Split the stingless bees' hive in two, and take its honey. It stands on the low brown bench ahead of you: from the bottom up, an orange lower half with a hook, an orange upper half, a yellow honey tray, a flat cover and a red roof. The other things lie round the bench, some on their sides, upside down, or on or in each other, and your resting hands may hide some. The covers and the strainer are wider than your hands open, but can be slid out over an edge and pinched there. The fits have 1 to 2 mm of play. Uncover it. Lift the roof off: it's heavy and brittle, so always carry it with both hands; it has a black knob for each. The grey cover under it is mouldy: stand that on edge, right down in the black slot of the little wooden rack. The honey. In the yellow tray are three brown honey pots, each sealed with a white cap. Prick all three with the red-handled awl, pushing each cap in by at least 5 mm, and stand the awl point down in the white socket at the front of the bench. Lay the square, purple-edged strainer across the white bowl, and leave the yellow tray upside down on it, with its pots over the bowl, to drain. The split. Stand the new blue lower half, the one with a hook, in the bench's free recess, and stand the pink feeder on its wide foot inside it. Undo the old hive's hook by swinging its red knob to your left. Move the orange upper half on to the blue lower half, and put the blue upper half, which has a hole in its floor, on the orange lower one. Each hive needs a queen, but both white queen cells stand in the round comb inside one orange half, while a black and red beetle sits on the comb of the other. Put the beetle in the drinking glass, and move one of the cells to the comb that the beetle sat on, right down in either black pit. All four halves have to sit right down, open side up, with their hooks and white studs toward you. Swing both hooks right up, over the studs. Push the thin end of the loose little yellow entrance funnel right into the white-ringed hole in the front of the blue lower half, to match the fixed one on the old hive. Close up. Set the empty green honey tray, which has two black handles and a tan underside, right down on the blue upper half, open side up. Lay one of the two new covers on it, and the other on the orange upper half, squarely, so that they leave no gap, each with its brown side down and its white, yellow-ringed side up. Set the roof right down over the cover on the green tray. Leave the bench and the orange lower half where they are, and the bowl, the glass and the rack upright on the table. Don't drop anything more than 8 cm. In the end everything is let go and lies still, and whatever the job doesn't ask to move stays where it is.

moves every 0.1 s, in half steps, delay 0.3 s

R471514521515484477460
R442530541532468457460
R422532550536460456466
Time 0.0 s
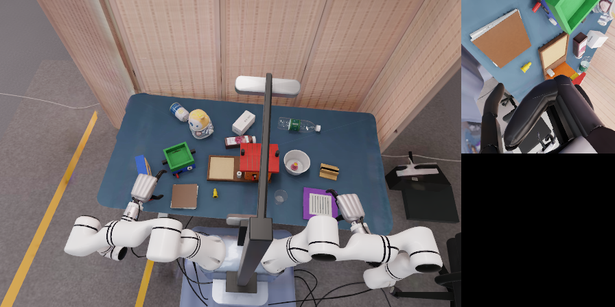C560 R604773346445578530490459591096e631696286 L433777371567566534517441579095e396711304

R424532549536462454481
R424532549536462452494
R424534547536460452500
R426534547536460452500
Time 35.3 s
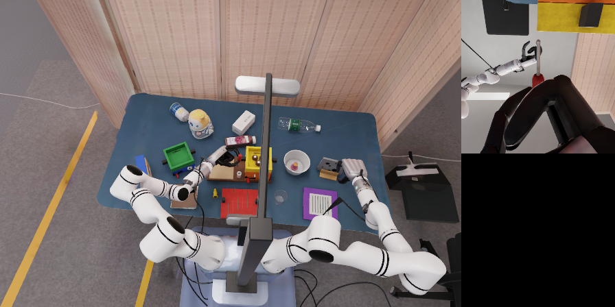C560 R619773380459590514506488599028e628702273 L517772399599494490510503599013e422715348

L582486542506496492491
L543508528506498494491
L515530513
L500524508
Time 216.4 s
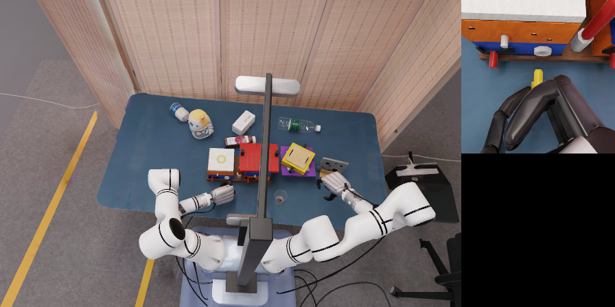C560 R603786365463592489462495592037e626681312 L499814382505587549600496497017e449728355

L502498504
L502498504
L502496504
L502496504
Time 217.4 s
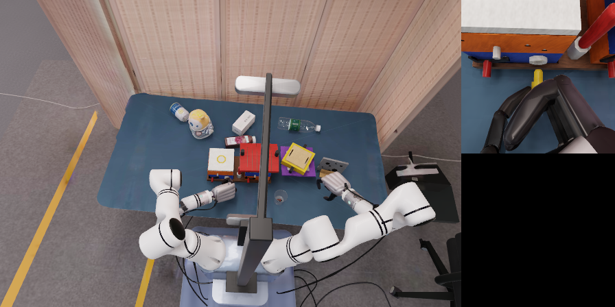C560 R603786365463592489462495592037e626681312 L500814385506586550600496496017e450729355

L501500514
L501498518
L501498518
L501498516
L501500516
L500500510
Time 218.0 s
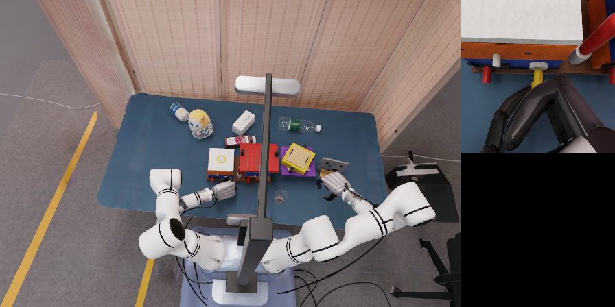C560 R603786365463592489462495592037e626681312 L500814388506587550600495497017e450728355

L500500510
L501500512
L501500512
L500500506
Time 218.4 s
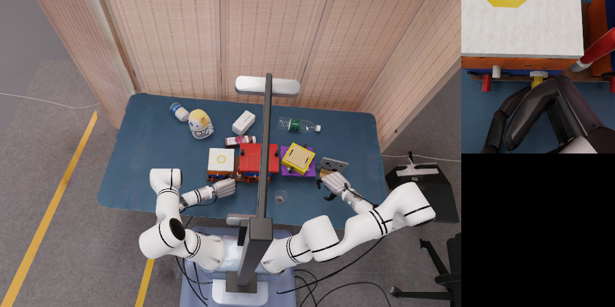C560 R603786365463592489462495592037e626681312 L500814390506587550600495497017e450728355

hold
hold
hold
L500500502
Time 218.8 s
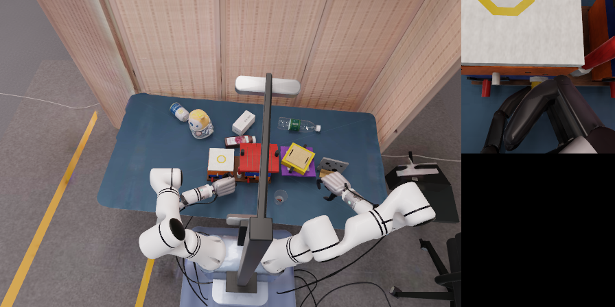C560 R603786365463592489462495592037e626681312 L500814392506586550600495497017e450728355

L500500504
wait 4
L500500500500500502532
L500500500500500502532
L500500500500500500519
L500500498498502500506
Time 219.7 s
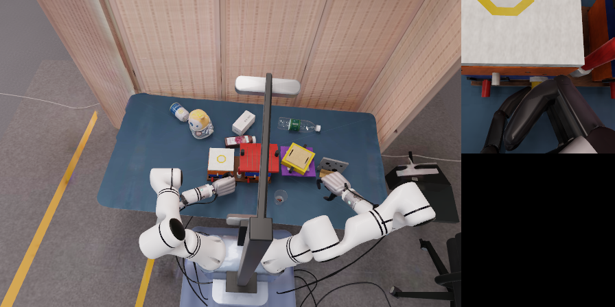C560 R603786365463592489462495592037e626681312 L500814392505586550600496496018e451728355

hold
hold
hold
L499474484
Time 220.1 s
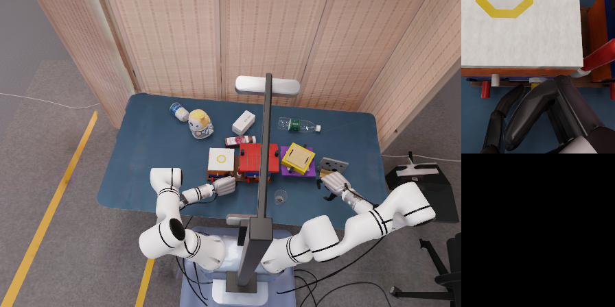C560 R603786365463592489462495592037e626681312 L500814393506587550600496496037e451727356

L499448470
L493434480510508504532
L488432497521518511532
L464448506525522515517
L444462508527522515506
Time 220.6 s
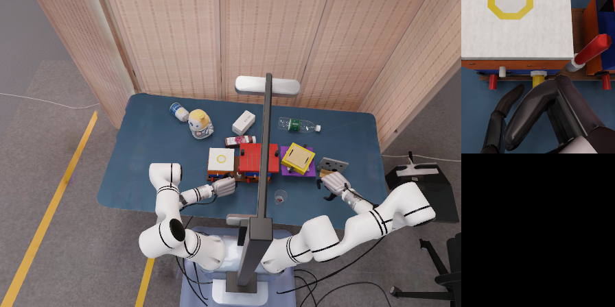C560 R603786365463592489462495592037e626681312 L499807389505586551600498494044e450722358

L428492509527522517500
L424510511529524517500
L438538509529526519500
L456558502529526517500
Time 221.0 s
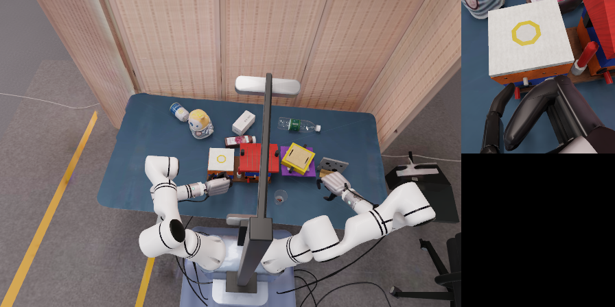C560 R603786365463592489462495592037e626681312 L492798389506575566597511479065e448716359

L478574497527526517500
L490580496527524517500
L490550502516514509500
L480518507504504504500
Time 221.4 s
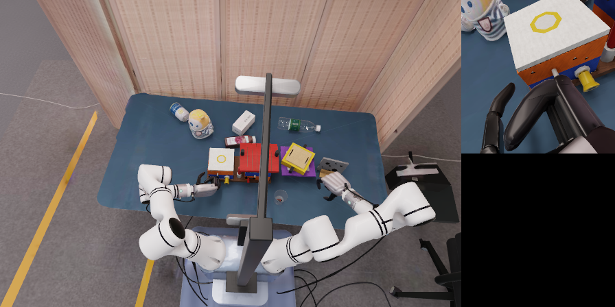C560 R603786365463592489462495592037e626681312 L481806392511560579590529466065e441724354

L486502509
L496500500
hold
hold
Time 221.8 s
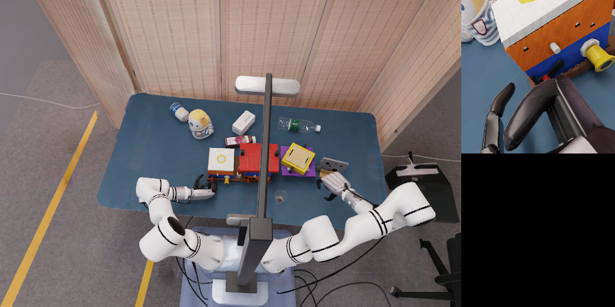C560 R603786365463592489462495592037e626681312 L478814393514553583585538462065e438734348

hold
hold
L488500507500500498500
L479502515502500498500
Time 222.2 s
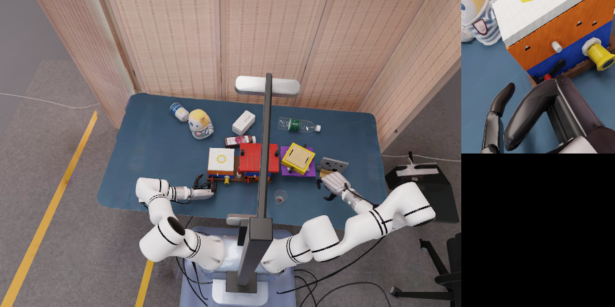C560 R603786365463592489462495592037e626681312 L478814393514553583585538462065e438735347

L478494511
L484484505
L486474503
L490470502
L496468502
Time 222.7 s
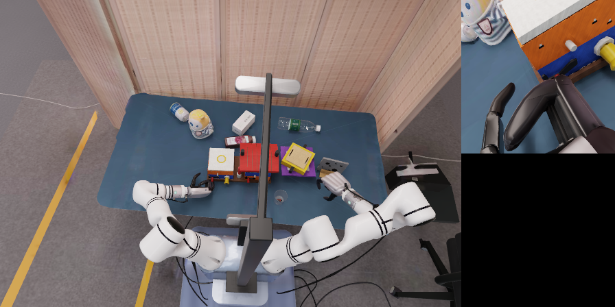C560 R603786365463592489462495592037e626681312 L474814395514553584585537462065e435736345

L500468502
L506470502
L512474499
L514480499
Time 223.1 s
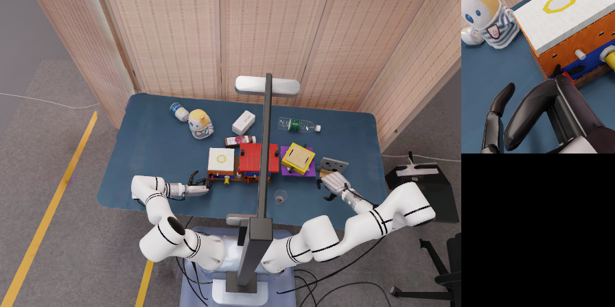C560 R603786365463592489462495592037e626681312 L472808395514553584585538462065e435730349

L514486501
L512490503
L510492504
L506494502
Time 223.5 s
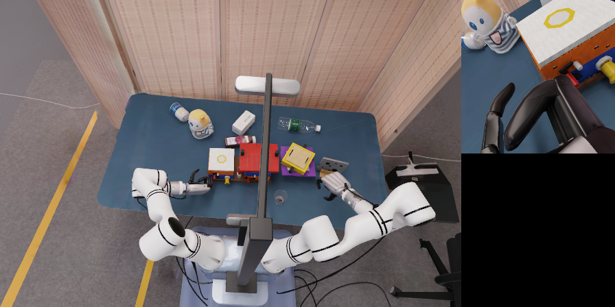C560 R603786365463592489462495592037e626681312 L474804394514553584585538462065e437725353

L502498502
hold
hold
hold
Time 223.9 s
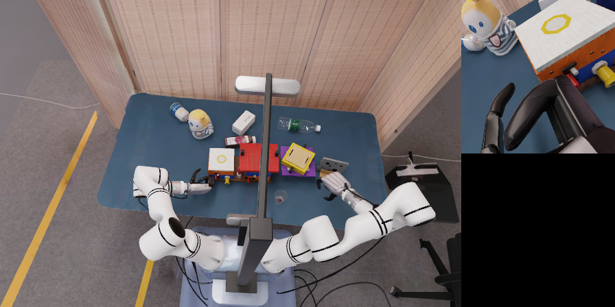C560 R603786365463592489462495592037e626681312 L475803394514553584585537462065e438724354

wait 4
L476508501
L452514502
L485520477504490498500
L532520453510480496500
L569528433504472490500
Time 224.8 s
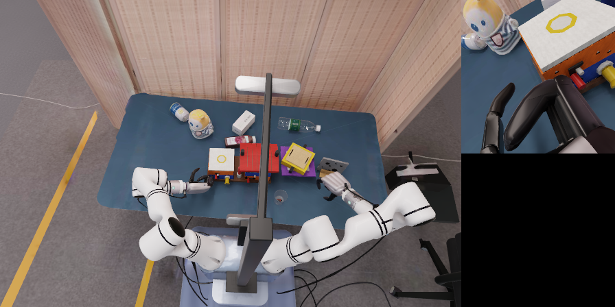C560 R603786365463592489462495592037e626681312 L472803396514553584585537463065e437725353

L581528430506468490500
L596522444504476492500
L600516460502484494500
L609506477506490498500
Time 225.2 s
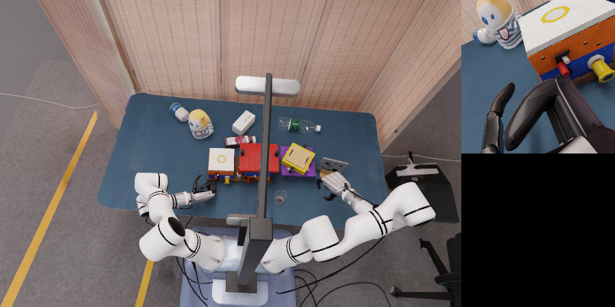C560 R603786365463592489462495592037e626681312 L479807387502544590590537480065e439730351

L617506479506492500500
L612504487506496502500e542520492
L604504493504500502500e532516491
L585502516502508504500
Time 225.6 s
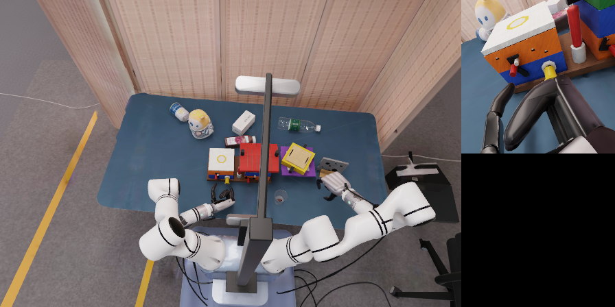C560 R603786365463592489462495592037e626681312 L499809381492538592593537493065e449737349

L574500533502518506500
L546508546504522510500
L526516553505524512500
L498510536504516508500
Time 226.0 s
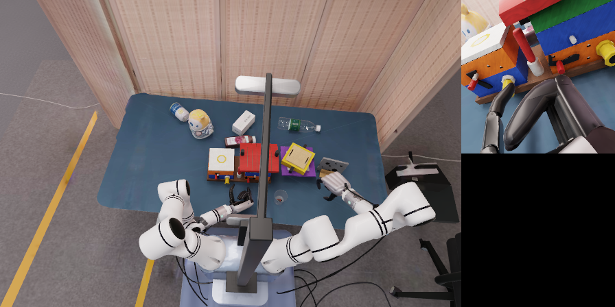C560 R603786365463592489462495592038e626681312 L518811382494536593591539491065e456739349

L479496517504506504500e474494503
L482498503e474498501
L492500502
hold
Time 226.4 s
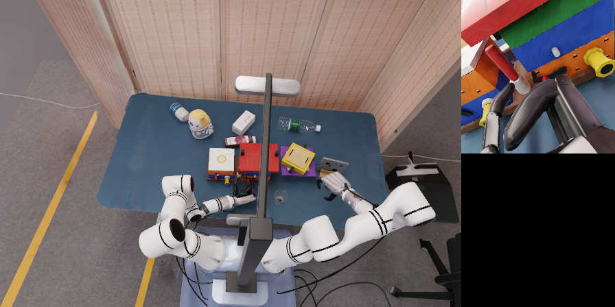C560 R603786365463592489462495592038e626681312 L522812389503535594588544481065e460735352

hold
hold
L486496503
L474494505
